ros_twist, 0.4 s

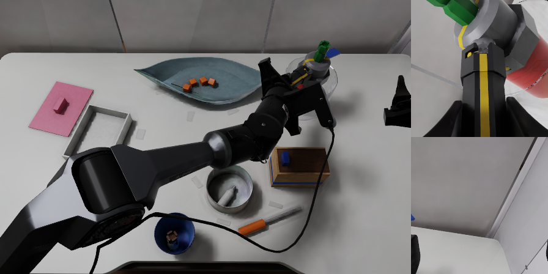R 326 -390 302, 96 -19 -19, -12 -93 34, 91. L 429 -201 159, 82 -39 -41, -57 -47 -68, 28. Camera 0 -28 706, 48 0 -88, 1 -100 0

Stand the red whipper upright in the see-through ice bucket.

right_twist: {linear: {x: 0.000, y: 0.000, z: 0.000}, angular: {x: 0.00, y: 0.00, z: 0.00}}
right_gripper: {position: 0.092}
left_twist: {linear: {x: 0.000, y: 0.000, z: -0.007}, angular: {x: 0.00, y: 0.00, z: 0.00}}
left_gripper: {position: 0.017}
